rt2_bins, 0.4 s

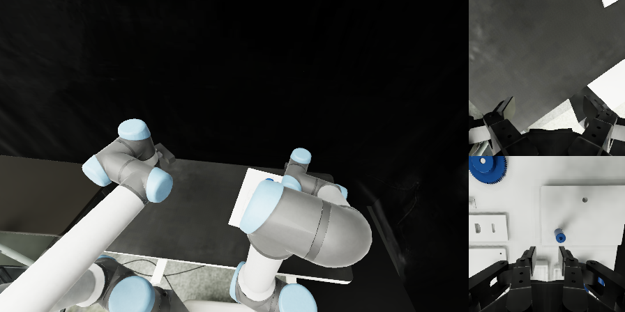R 463 -303 100, 0 0 -100, -27 -96 0, 29. L 335 247 307, 3 0 -100, -68 -74 -2, 85. Camera -127 -43 964, 70 1 -71, 3 -100 3

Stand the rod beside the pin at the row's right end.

0 130 120 117 128 128 128 168 128 128 128 128 128 128 0
